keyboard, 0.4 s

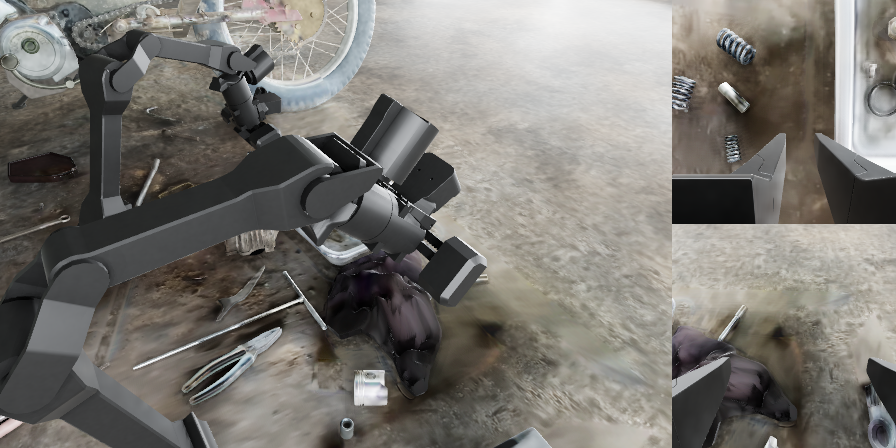R 122 394 462, 63 67 39, 52 1 -85, 86. L -177 579 1042, 22 96 17, 57 2 -82, 18. Camera 673, 0 61 79, 100 0 0

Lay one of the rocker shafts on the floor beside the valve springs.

L> d100 r3 s74 i4 e14 l8 x1
